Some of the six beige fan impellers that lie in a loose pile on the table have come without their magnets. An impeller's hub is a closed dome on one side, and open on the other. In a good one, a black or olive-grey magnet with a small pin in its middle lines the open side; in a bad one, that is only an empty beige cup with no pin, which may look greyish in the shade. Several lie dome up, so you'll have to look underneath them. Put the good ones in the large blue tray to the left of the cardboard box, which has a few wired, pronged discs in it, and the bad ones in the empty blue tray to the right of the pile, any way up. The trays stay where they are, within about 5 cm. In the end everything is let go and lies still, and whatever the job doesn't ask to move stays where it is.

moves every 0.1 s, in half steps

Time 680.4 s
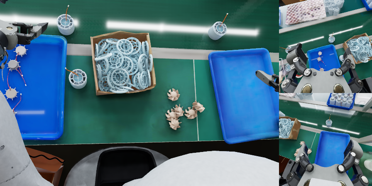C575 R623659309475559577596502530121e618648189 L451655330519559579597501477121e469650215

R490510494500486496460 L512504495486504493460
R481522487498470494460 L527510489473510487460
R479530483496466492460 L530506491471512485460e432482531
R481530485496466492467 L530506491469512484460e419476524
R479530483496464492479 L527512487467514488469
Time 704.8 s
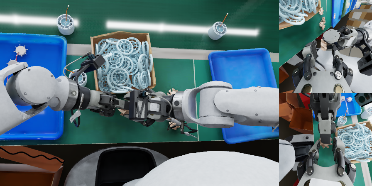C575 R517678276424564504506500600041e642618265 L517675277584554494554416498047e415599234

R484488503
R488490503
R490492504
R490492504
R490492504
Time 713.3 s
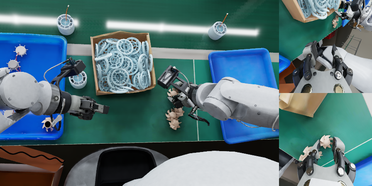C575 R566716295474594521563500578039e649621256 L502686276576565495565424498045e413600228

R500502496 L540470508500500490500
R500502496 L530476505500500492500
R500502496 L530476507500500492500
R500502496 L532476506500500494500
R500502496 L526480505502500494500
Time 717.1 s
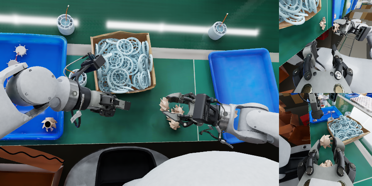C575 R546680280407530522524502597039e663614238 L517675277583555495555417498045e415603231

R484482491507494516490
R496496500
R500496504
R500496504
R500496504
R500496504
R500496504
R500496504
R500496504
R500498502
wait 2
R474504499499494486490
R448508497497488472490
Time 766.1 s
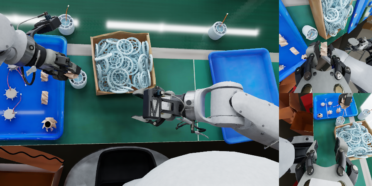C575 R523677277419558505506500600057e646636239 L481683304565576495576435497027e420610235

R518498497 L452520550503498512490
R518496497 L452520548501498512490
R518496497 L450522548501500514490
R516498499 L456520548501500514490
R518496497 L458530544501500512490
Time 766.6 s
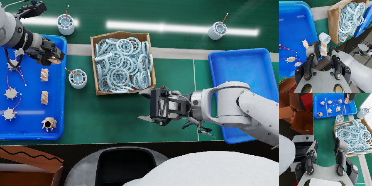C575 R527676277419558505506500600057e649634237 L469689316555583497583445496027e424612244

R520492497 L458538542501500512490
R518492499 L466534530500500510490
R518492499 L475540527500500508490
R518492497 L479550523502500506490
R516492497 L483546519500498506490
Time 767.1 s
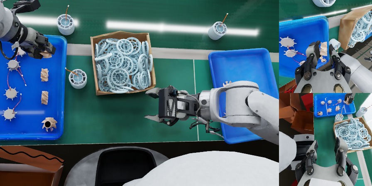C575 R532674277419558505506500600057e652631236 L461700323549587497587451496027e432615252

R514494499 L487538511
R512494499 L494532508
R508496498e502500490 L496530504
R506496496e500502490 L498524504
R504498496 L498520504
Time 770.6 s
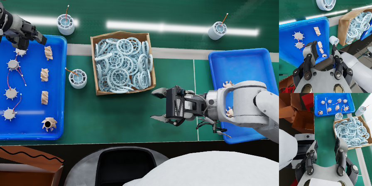C575 R535672277419558505506501600057e655629234 L455688325547588497588453496045e427608252

hold
hold
hold
hold
hold
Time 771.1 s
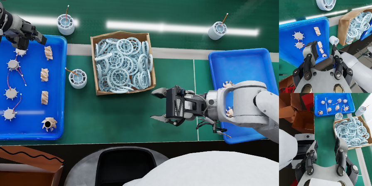C575 R535672277419558505506501600057e655629234 L455688325547588497588453496045e427608252

hold
hold
hold
hold
hold
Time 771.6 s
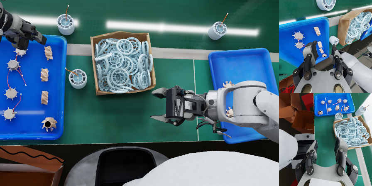C575 R535672277419558505506501600057e655629234 L455688325547588497588453496045e427608252

done
